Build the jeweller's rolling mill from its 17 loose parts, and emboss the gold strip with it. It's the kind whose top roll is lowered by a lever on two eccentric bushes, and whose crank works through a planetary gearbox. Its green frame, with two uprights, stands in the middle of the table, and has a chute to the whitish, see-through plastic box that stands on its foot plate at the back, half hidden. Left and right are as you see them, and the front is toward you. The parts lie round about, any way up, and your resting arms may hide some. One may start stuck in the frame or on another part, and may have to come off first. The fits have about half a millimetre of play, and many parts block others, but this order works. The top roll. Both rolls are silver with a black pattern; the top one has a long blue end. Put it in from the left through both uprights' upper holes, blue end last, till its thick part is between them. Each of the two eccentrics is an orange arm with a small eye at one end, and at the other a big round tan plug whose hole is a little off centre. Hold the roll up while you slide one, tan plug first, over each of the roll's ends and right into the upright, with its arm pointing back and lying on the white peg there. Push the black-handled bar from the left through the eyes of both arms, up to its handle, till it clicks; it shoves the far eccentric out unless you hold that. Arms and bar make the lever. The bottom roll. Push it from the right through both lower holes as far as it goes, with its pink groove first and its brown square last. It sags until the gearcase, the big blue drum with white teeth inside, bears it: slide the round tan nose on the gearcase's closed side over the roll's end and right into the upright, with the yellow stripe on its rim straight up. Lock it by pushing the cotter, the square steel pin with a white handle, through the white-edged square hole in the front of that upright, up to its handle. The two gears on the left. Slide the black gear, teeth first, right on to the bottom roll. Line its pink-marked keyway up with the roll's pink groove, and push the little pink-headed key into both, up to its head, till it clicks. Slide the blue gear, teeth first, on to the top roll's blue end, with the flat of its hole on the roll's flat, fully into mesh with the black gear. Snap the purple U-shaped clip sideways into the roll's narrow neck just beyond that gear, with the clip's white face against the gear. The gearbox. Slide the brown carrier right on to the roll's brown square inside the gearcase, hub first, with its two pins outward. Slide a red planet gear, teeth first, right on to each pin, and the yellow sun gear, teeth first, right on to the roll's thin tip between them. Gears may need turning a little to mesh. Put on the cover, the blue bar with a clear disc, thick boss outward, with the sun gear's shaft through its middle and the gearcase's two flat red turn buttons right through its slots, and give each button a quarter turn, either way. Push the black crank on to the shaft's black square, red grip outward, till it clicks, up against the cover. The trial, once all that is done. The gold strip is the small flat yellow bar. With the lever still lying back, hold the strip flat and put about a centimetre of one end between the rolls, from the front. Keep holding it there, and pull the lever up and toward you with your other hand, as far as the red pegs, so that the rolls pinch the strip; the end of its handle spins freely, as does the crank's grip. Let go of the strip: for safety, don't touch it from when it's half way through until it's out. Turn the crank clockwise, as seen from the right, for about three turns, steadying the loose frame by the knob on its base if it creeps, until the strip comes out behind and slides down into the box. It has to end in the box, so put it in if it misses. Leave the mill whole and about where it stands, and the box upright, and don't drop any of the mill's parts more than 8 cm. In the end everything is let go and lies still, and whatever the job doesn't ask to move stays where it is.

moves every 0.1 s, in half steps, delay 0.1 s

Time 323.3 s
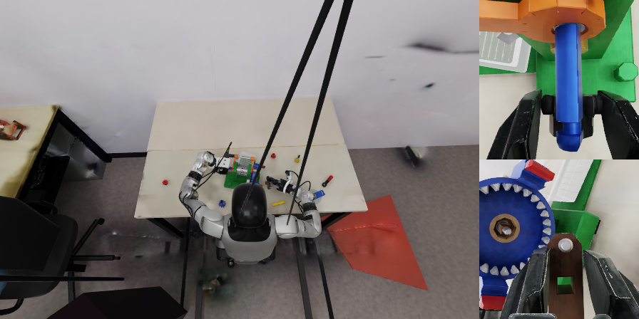C562 R533764363422526556545586523024e576742296 L480758373558582504479519404039e441721328

R472464522501508551490
R474464520501508551490
R476462520503510551490e456534509
R476462520503510551490e452534508
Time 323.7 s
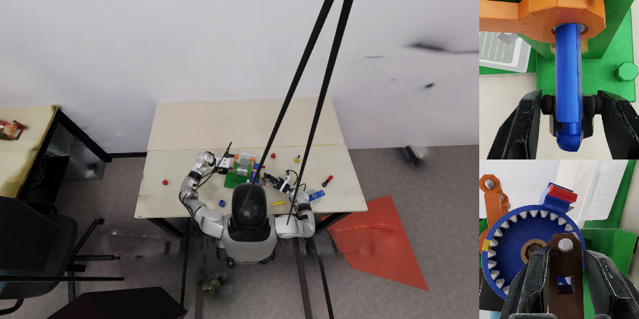C562 R528759367422501563517597520024e570747298 L480758373558582504479519404039e441721328

R485470514502504533490
R495482507502500513490
R492486501503498505490
R492486499503498505490
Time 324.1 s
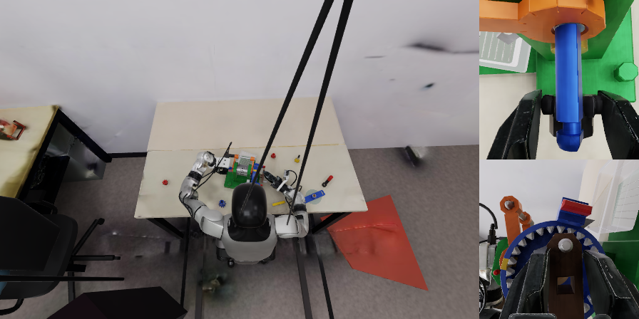C562 R527757369425492565506598519024e566750298 L480758373558582504479519404039e441721328

R490486498503496505490
R490486498503496505490
R490488498503496505490
R490488498503496505490
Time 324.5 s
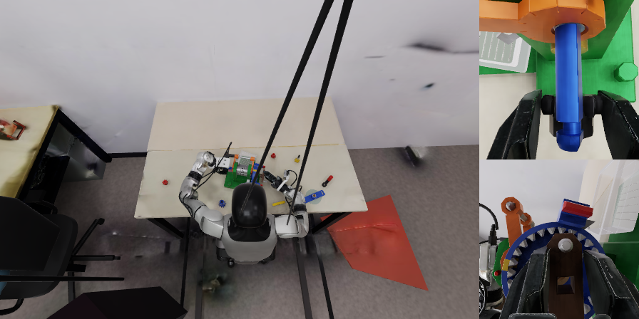C562 R527757369425491565506598520024e566750298 L480758373558582504479519404039e441721328

R490488498503496505490
R490488498
R488488498
R488488498
